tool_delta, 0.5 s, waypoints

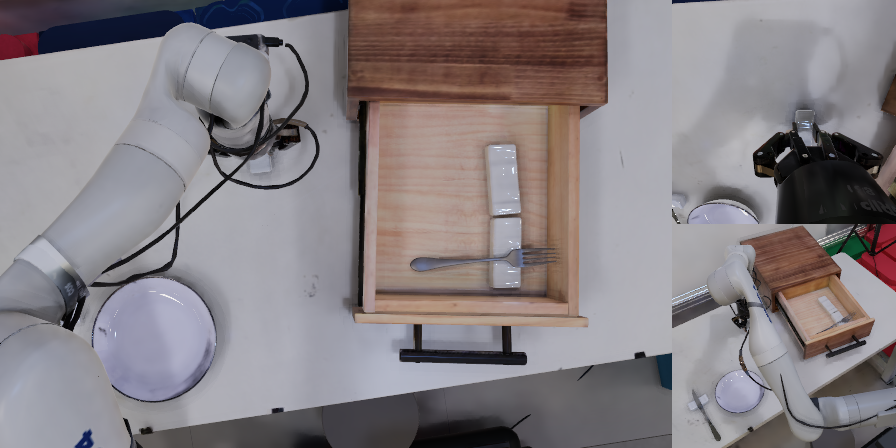R -117 982 182, -1 100 0, 99 1 13, 32. Camera 1003, 0 100 7, 100 0 0

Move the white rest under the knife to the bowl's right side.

R422480470499500569468
